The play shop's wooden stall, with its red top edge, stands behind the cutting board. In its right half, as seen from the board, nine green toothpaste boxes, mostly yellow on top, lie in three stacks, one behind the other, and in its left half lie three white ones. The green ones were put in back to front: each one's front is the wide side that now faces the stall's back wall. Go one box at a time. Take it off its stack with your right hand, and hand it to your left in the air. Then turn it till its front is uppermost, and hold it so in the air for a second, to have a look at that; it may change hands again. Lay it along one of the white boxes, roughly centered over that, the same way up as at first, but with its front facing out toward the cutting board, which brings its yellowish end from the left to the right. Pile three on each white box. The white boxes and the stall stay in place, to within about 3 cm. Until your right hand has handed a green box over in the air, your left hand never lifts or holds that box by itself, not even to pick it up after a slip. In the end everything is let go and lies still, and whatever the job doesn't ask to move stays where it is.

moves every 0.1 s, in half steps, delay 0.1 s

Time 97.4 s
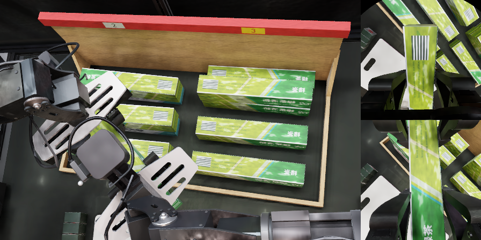C569 R449650278459578547575499567033 L438651292500600501425501434033

L500502500500500500491
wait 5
R500500502500500500521
R498500502500500500521
R500502500500500500514
L500494500
R502504500 L500494500
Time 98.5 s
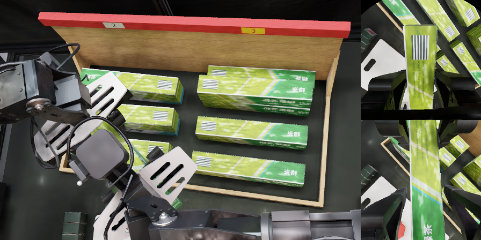C569 R449650278458577547574499567052 L438652292500600501425500434033

R502504498 L502496500
R502504500 L500494500
R504492498 L500496500
R508480494
R516458491
R521444489
R532452498500492502500 L500496500500506500490
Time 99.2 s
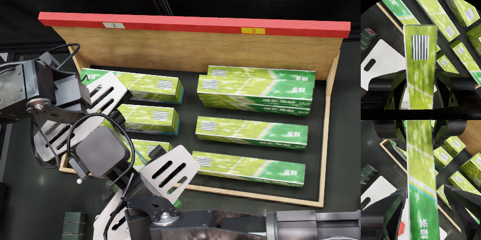C569 R451646278459578548575499566052 L438652292500600501425500434033

R538466508500488502500 L500496500500510500490
R551494528500484504500 L502496500500524498490
R558518545502482504500 L504494502502534496490
R565530557502478506500 L508490502507544486490
R569536559502476506500 L510486504511552475490
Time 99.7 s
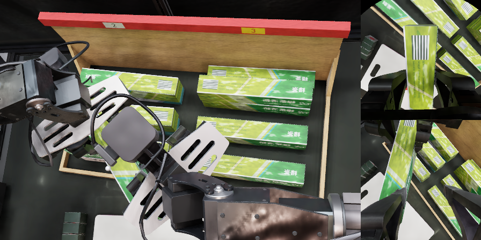C569 R461640282450575543566501575052 L438652292500600501415501447033

R573540561502472508500 L512476501516558459490
R573542561502470508500 L510470500517562445490
R573540563500470510500 L514466499513562429490
R571540561498470510500 L514466499508562420490
R565538555495474512500 L514466507498550412490
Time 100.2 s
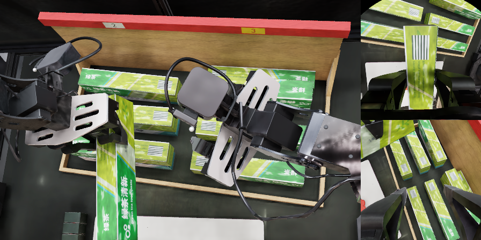C569 R477646297436570532543497590052 L441648290537593501407537496033

R558538549493476512500 L514464509489542406490
R546532538491478512500 L512470505482530413490
R525524521488488509500 L508476510483512439490
R519524515488488509500 L508476508477508443490
R508522504490490504500 L506478504482506457490
